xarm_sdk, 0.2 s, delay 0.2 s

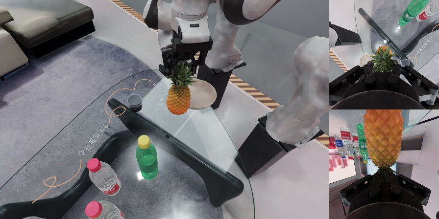R 387 14 234, 26 97 0, -97 26 0, 21. L 386 19 273, 1 0 -100, 96 -27 1, 58. Camera 624 417 666, -24 -56 -79, -92 40 0
right.set_servo_cartesian([387.4, 13.5, 234.4, 80.5, 89.9, 155.6])
right.set_gripper_position(214)
left.set_servo_cartesian([386.4, 19.5, 272.8, 179.5, 0.1, 74.6])
left.set_gripper_position(580)

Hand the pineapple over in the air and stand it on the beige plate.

right.set_gripper_position(0)
left.set_servo_cartesian([389.1, 18.4, 273.5, 179.8, -0.2, 74.7])
left.set_gripper_position(578)
